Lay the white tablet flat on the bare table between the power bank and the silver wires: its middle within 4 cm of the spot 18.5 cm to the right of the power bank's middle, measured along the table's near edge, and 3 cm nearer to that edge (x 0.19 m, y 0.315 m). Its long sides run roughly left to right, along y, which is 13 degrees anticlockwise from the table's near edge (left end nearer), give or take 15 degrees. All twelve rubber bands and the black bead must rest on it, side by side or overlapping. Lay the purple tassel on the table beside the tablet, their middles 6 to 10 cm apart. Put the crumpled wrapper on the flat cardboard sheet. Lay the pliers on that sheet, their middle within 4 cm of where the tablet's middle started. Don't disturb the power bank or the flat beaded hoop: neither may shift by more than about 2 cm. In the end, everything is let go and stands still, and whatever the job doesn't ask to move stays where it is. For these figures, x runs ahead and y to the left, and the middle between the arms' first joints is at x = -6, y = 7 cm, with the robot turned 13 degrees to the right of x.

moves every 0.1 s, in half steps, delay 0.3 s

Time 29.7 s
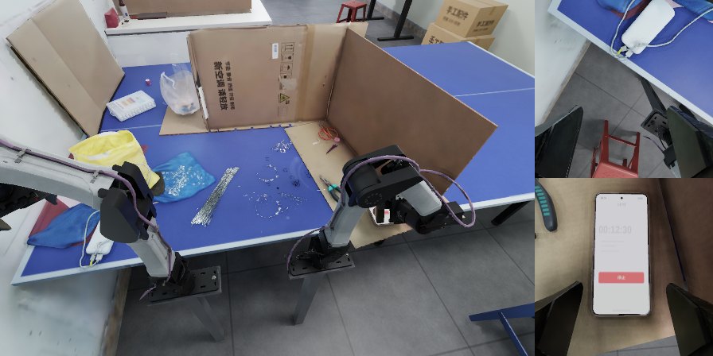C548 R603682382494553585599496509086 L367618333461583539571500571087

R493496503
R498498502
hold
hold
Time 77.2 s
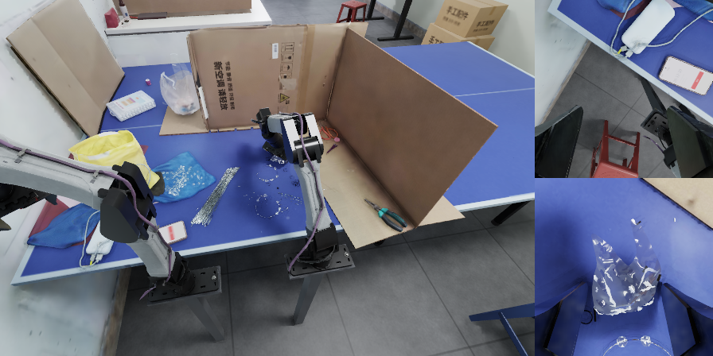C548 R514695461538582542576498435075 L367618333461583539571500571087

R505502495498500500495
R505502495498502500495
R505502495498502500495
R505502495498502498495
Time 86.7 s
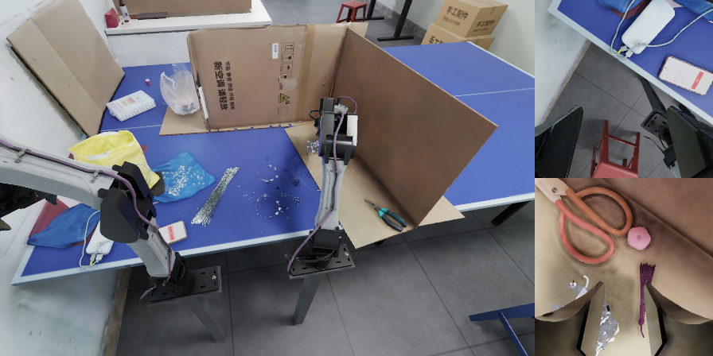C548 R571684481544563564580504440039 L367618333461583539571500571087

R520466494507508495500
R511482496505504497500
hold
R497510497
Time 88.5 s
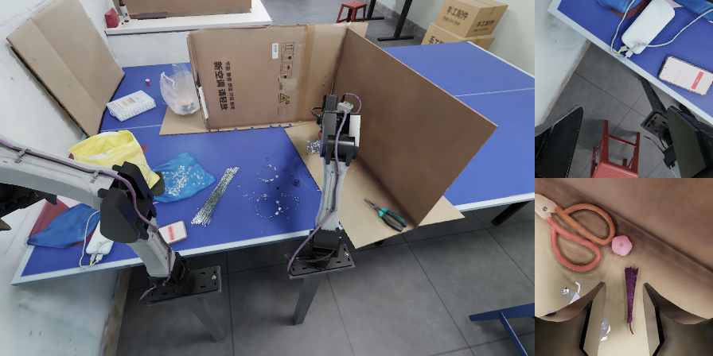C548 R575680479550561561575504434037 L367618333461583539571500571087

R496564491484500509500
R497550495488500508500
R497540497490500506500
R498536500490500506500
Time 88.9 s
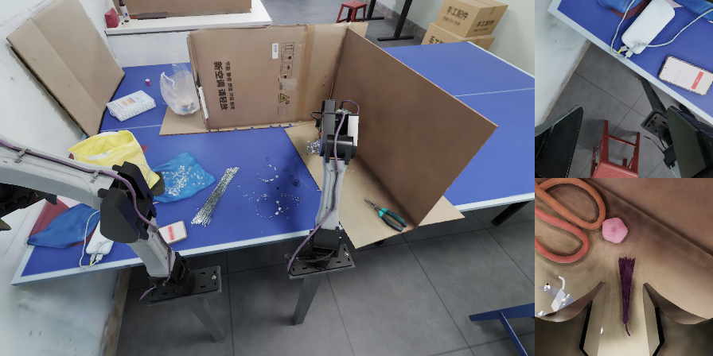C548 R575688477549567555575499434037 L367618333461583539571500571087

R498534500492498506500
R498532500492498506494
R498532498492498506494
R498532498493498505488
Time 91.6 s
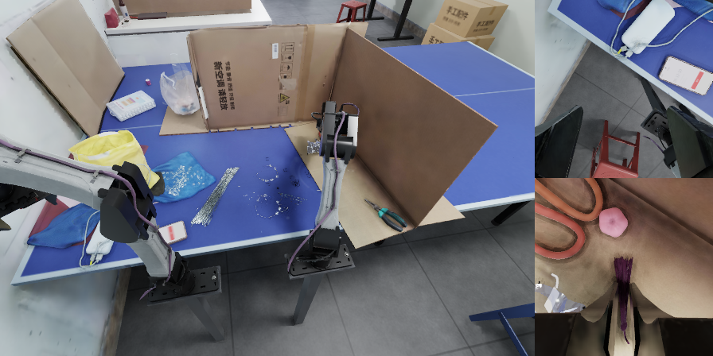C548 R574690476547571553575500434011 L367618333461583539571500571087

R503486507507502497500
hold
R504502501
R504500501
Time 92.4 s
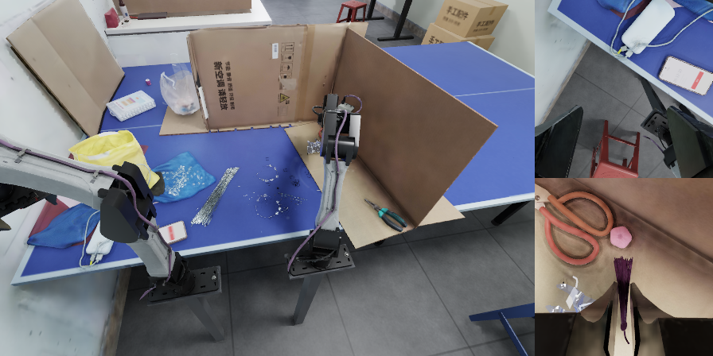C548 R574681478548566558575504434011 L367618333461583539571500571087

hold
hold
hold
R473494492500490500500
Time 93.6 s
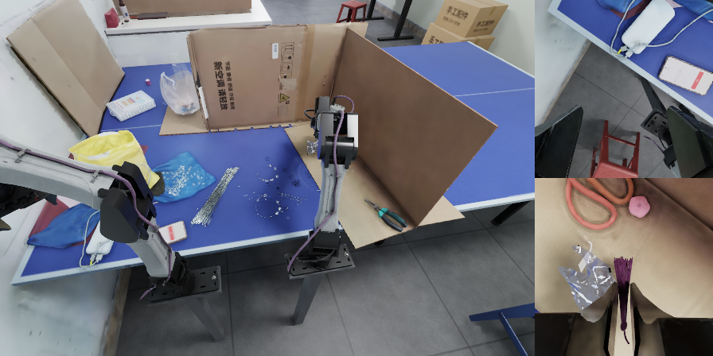C548 R563679472541565564583502444011 L367618333461583539571500571087

R395490474500456502500
R396490472502456502500
R398490472502456502500
R398490472502454502500
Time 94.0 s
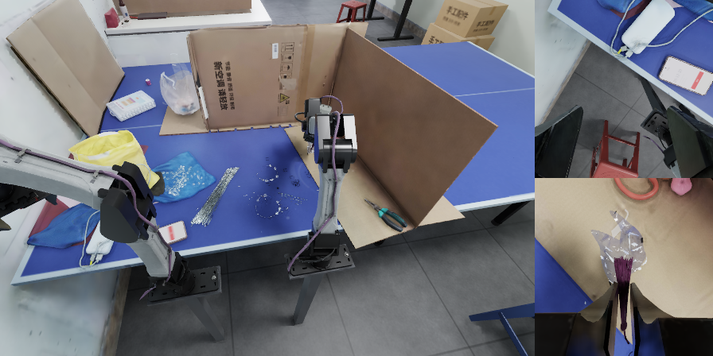C548 R549677467530566570591502459011 L367618333461583539571500571087

R396490472502454502500
R397490468502454502500
R395492466502456502500
R395492466502456502500
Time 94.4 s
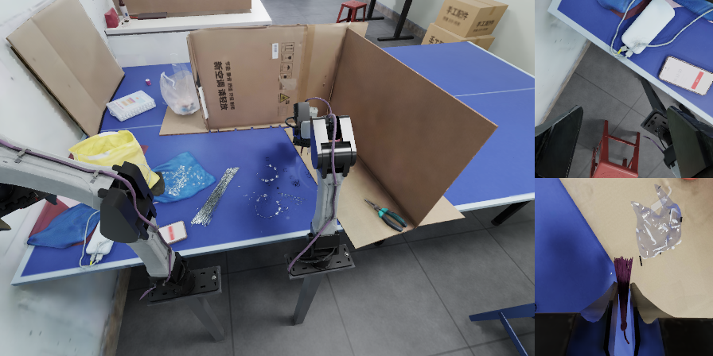C548 R535677462518566573597501476011 L367618333461583539571500571087

R397492464502456502500
R398492462502456502500
R398492460502456502500
R398492460502456502500
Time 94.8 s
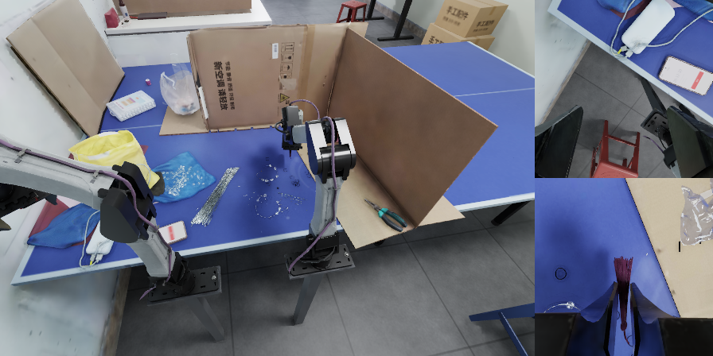C548 R521677456505566575600500494011 L367618333461583539571500571087

R399492458502456502500
R399494456500456502500
R402494455500456502500
R402494453499456504500
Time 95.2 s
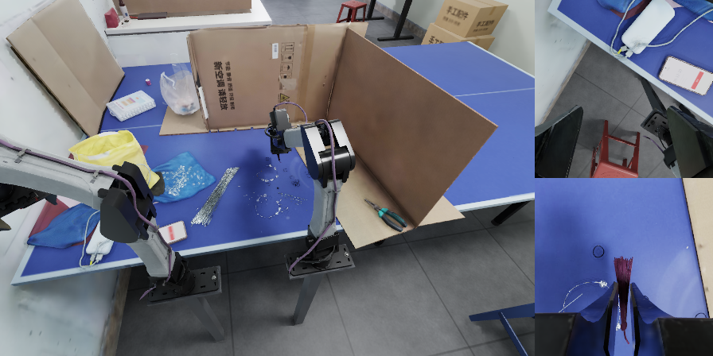C548 R507676450492566575599500511011 L367618333461583539571500571087

R403496449499456504500
R403496447499456504500
R401496447502456502500
R403494447502456502500
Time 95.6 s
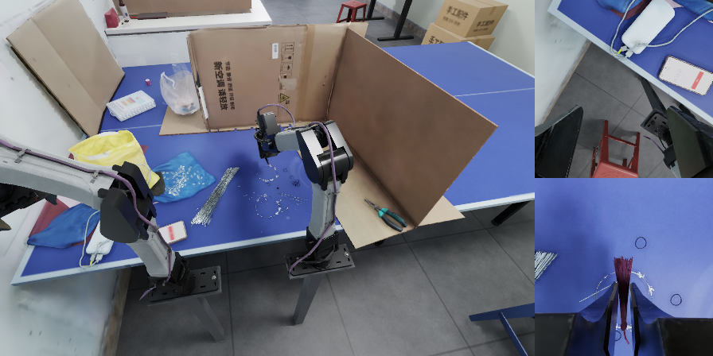C548 R494676444479566572596499528011 L367618333461583539571500571087

R403494447502456502500
R406494446501456504500
R404494445501456504500
R403494447501458504500
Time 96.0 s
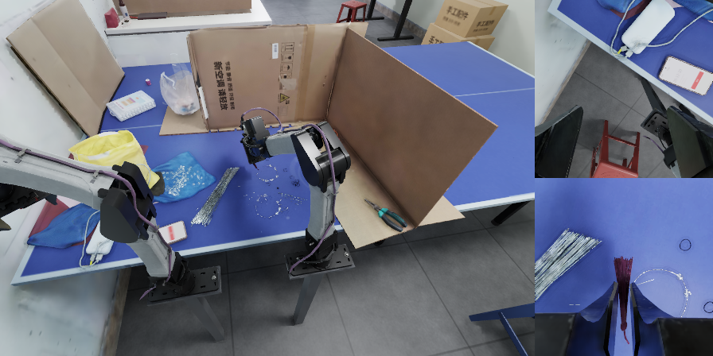C548 R481676437467566567589498545011 L367618333461583539571500571087

R401494447501456504500
R401494449501456504500
R398494452501456504500
R396496453501456504500
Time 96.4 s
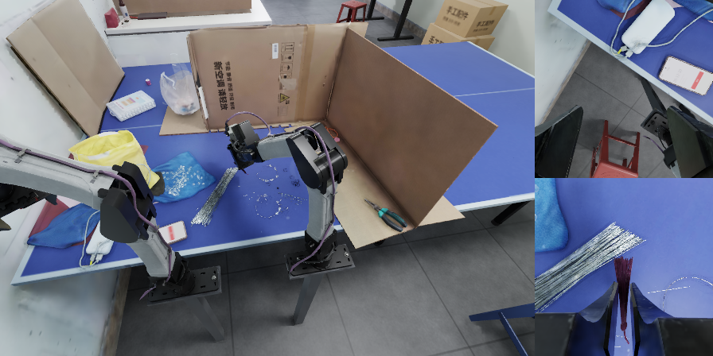C548 R468676429457566561580498559011 L367618333461583539571500571087

R395502449500456502500
R400508446498456502500
R400508444498456502500
R402510443498456502500
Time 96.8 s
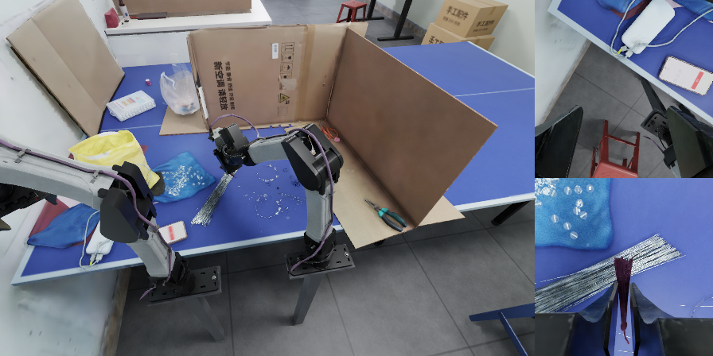C548 R456674421446565554569497572011 L367618333461583539571500571087

R403512441496456499500
R404514437496454499500
R407514433496454499500
R411518430495454497500
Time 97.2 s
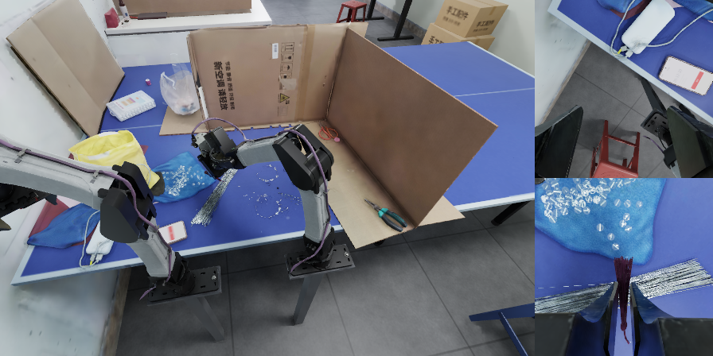C548 R443674414437563545556497583011 L367618333461583539571500571087

R414522427495454495500
R415522425495454495500
R417524423495454495500
R417526423495454495500
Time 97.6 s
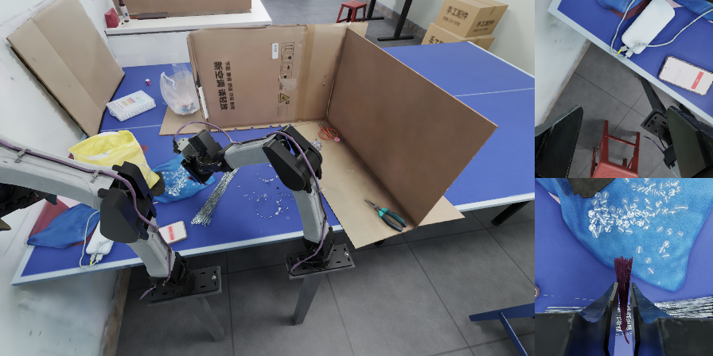C548 R429673407429562535541495591011 L367618333461583539571500571087

R419528424495454495500
R421530422495452493500
R424538419494452492500
R427544417494452490500
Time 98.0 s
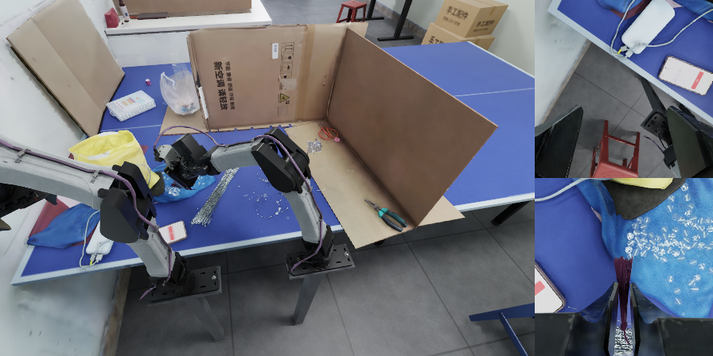C548 R417672398424561523525494597011 L367618333461583539571500571087

R431550416492454490500
R437566418491454488500
R443576419489456485500
R450584421489458483500
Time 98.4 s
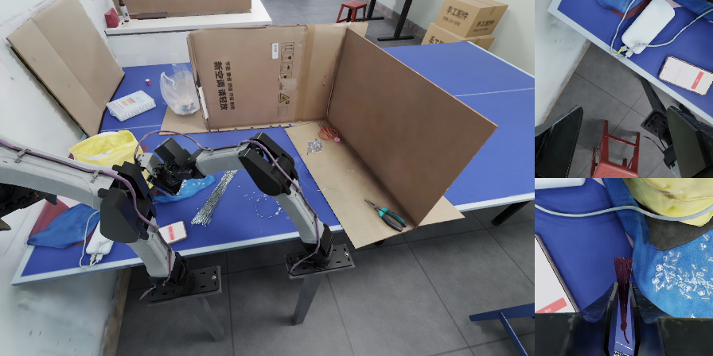C548 R404674390421561511508492599011 L367618333461583539571500571087

R468588433488464483500
R486586444488472483500
R500578457488478483500
R506570466489482485500
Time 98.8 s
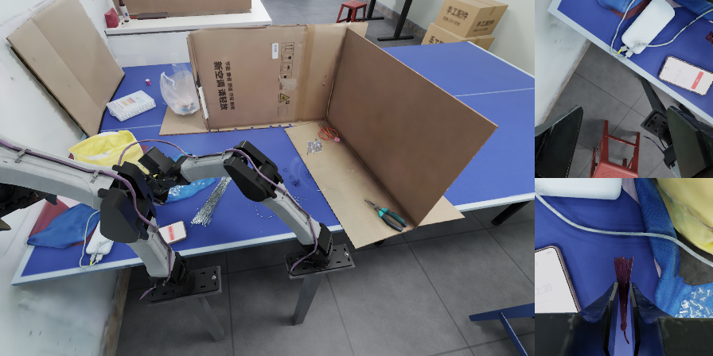C548 R394680382423564499492493599011 L367618333461583539571500571087

R503558468489484487500
R505554468488486489500
R503548468490486491500
R503546468490486491500
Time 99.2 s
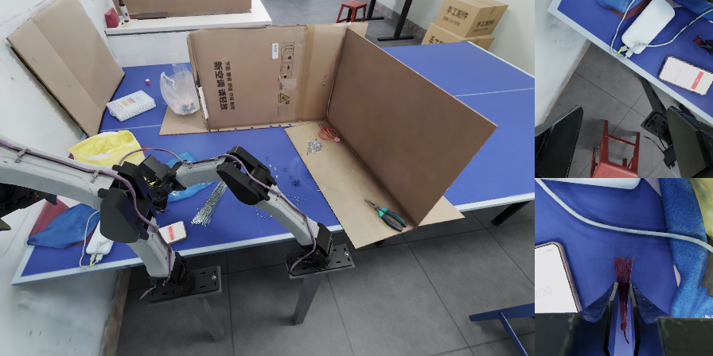C548 R394688379427568494487495599011 L367618333461583539571500571087

R503544468490486491515
R503544468490486491515
R503544470490486491511
R503542470490486491500
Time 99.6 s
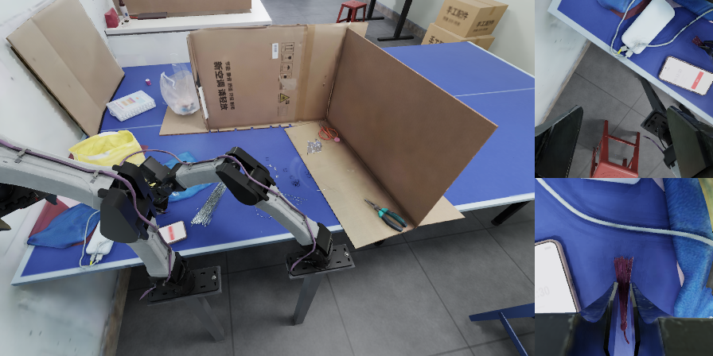C548 R394689379428569494487495599013 L367618333461583539571500571087

R503540470489486493500
R504534472491488494500
R501508478494490499500
R497484487498494502500
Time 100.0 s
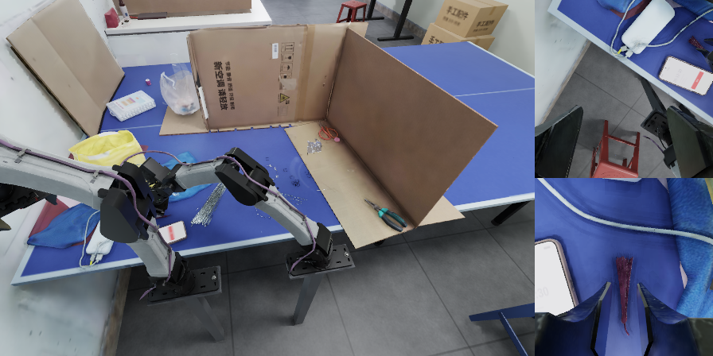C548 R394692379428569492486497599025 L367618333461583539571500571087

R493460496501498506500
R489440502504500511500
R488416506505500515533
R486390507506500520533
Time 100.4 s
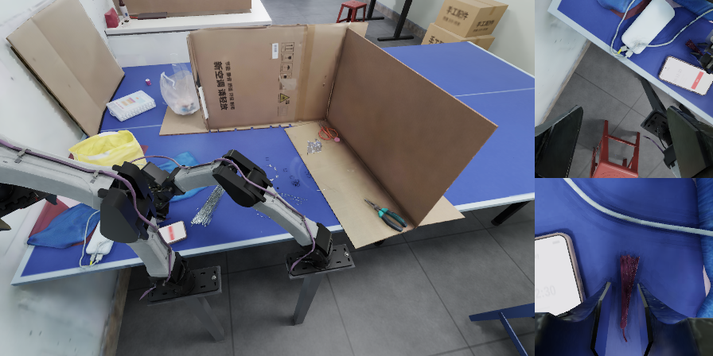C548 R395695375431571486481500598025 L367618333461583539571500571087

R484364507509500525519
R484338509509502531500
R484352509510502529500
R488384508507502522500
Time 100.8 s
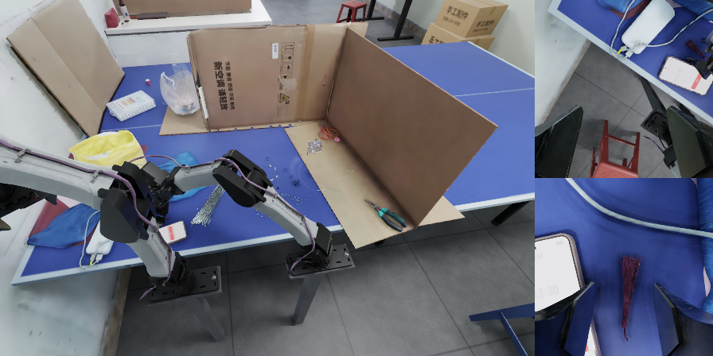C548 R395693375430570486481500598058 L367618333461583539571500571087

R492422506505502515500
R495442505504502511500
R495444505504502511500
R495444505504502511500
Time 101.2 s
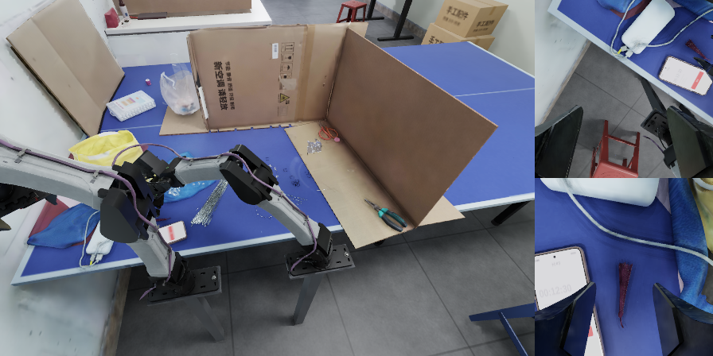C548 R393681376425565488481496598058 L367618333461583539571500571087

R495444505504502511500
R495450505504502511500
R495466505502502509500
R497488503
R497508503
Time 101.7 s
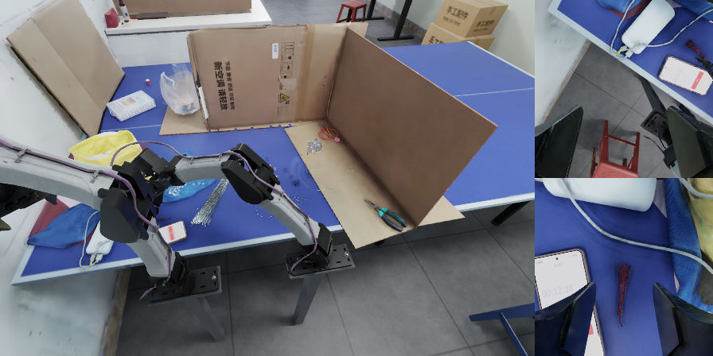C548 R393677376423563488481495598058 L367618333461583539571500571087

R499512504
R499512504
R500514502
R502514502
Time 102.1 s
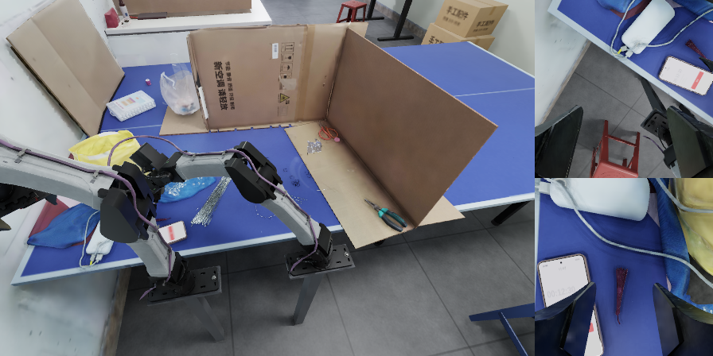C548 R392672376421561489481493598058 L367618333461583539571500571087

R503516503
R504516501
R504516501
R504516501
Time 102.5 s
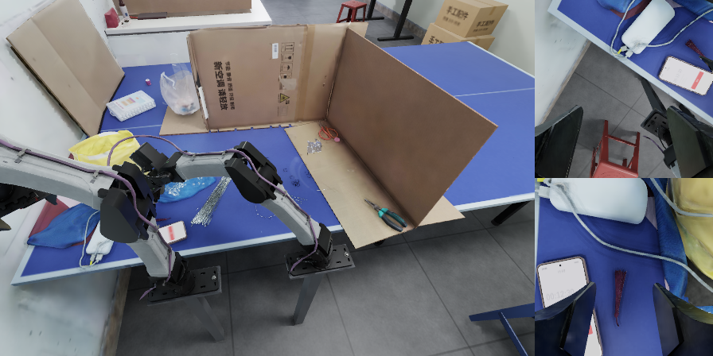C548 R391672376421560489481493598058 L367618333461583539571500571087

R504514501
R502512500
R502510500
R500506500
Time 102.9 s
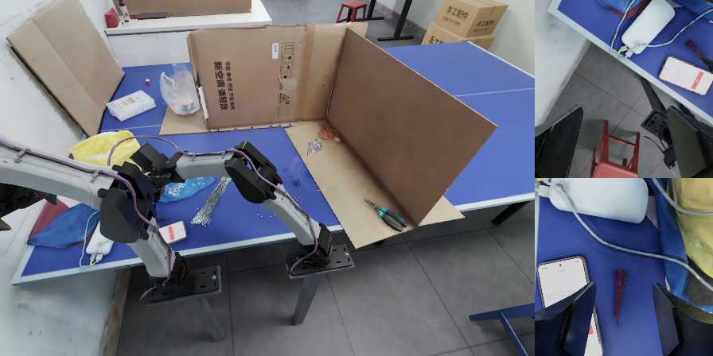C548 R392672376421560489481493598058 L367618333461583539571500571087

R500506500
R508508512499504496500
R529514546494516490500
R561520590485534484500
R609530644477556474500
R661536685467580466500
R707524699461598464500
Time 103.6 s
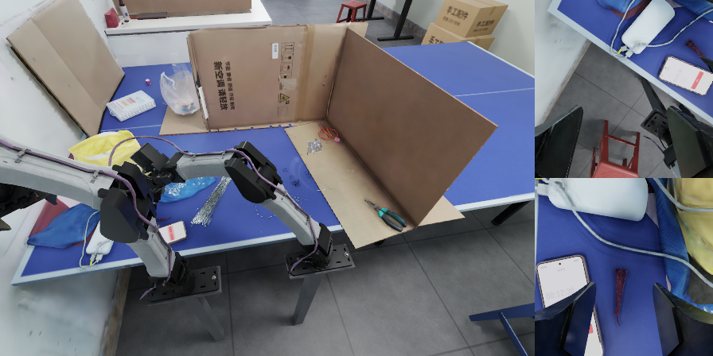C548 R393673378421561490484495599058 L367618333461583539571500571087

R743508691457610465500
R676480618470580477500
R689476599468586478500
R721486582462598477500
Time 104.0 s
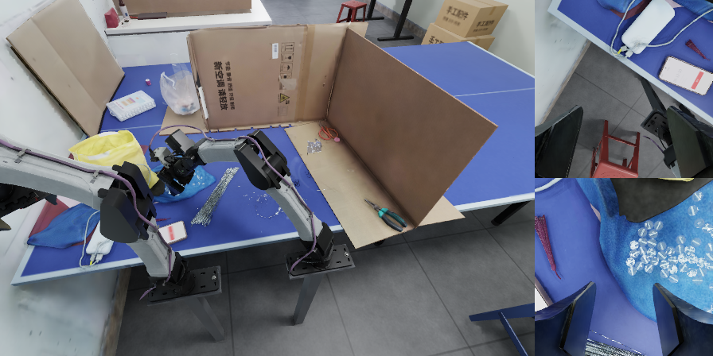C548 R417684408433573509525512596058 L367618333461583539571500571087

R783498573451620472500
R724494553462594477500
R728490534464598477500
R721490495462600479500
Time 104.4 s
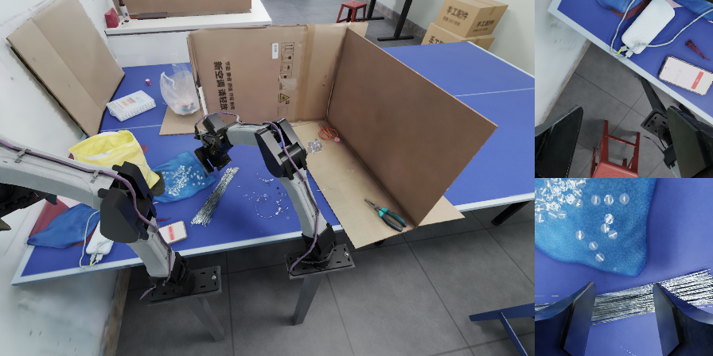C548 R448684428449583523568523570058 L367618333461583539571500571087

R745490468455612480500
R758486459456618478500
R730484446459610480500
R677484428465590482500
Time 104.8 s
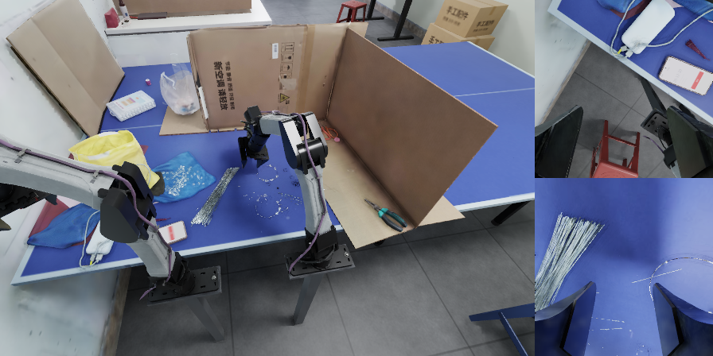C548 R485687438471592527595524519058 L367618333461583539571500571087

R624484424469568485500
R577482434476544488500
R542480452483526492500
R522480460487512493500
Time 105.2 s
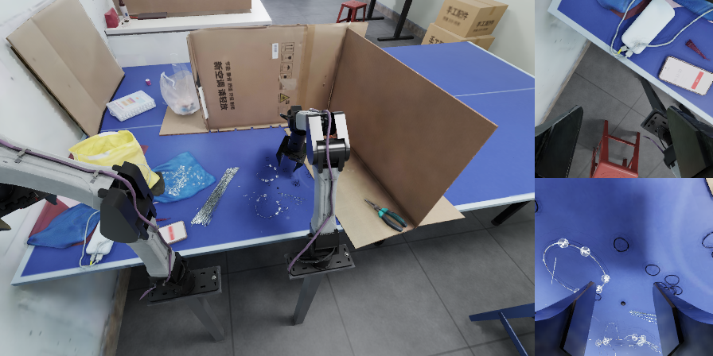C548 R519687437490597523592517465058 L367618333461583539571500571087

R514480466489506493500
R513480468492504492500
R513480468492502492500
R513480470494502492500
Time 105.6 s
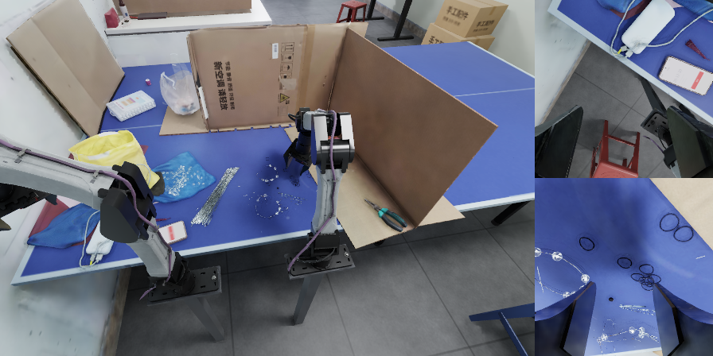C548 R527687433496598517585513449058 L367618333461583539571500571087

R511484472493502494500
R507490477493500496500
R504500482492500498500
R502504490
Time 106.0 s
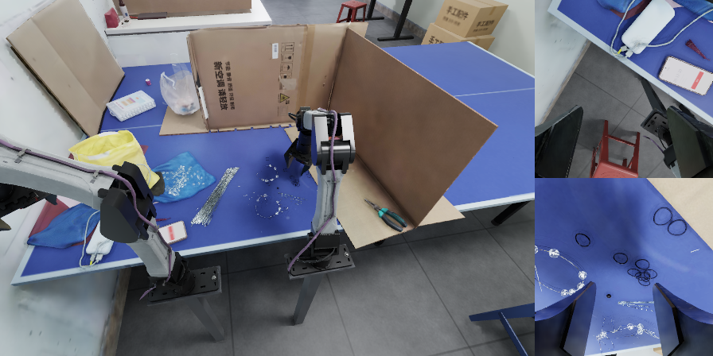C548 R528685431498599516584511447058 L367618333461583539571500571087

hold
hold
R499502504
R499502504
